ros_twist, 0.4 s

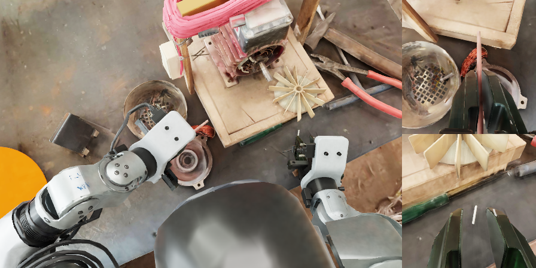R 150 -199 49, 78 -24 -58, -33 -94 -6, 20. L 216 21 103, 27 -62 -73, -93 -37 -3, 5. Camera 114 22 670, 18 -6 -98, -31 -95 0

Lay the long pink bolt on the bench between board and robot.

right_twist: {linear: {x: 0.000, y: 0.000, z: 0.000}, angular: {x: 0.00, y: 0.00, z: 0.00}}
right_gripper: {position: 0.020}
left_twist: {linear: {x: -0.087, y: -0.085, z: -0.024}, angular: {x: -0.17, y: 0.06, z: -0.28}}
left_gripper: {position: 0.000}
